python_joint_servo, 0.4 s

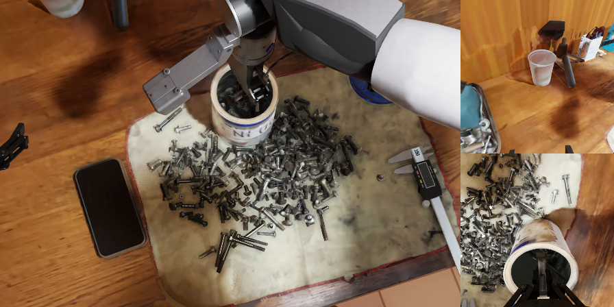R joints 100 10 -118 -65 32 26 69, 488 -30 118, 0 0 -100, 93 36 0, 8. L joints 8 19 -21 -116 1 54 -42, 466 331 127, 79 -21 -58, -25 -97 1, 70. Camera 115 37 1056, 29 -3 -96, -12 -99 0
right.servo_j([1.743, 0.176, -2.058, -1.134, 0.555, 0.453, 1.197])
right.gripper.move(0.008)
left.servo_j([0.135, 0.329, -0.374, -2.030, 0.022, 0.937, -0.730])
left.gripper.move(0.070)

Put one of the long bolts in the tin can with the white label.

right.servo_j([1.702, 0.161, -2.069, -1.115, 0.550, 0.450, 1.167])
right.gripper.move(0.000)
